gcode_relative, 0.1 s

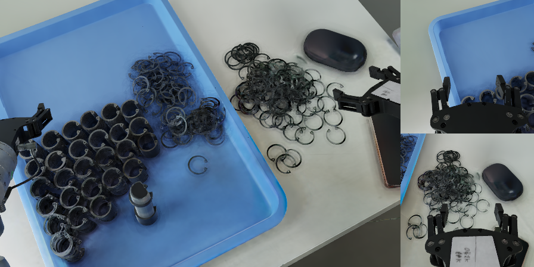R 467 -305 117, 78 25 -57, 30 -95 -1, 70. L 569 230 111, 80 -11 -59, -13 -99 1, 70. Camera 134 57 801, 42 -12 -90, -28 -96 0

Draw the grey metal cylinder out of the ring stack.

T1 G91 G1 X-2.5 Y5.8 Z-0.9 A-0.1 B0.9 C1.3 S69.8
T2 G91 G1 X-7.8 Y-1.8 Z-0.6
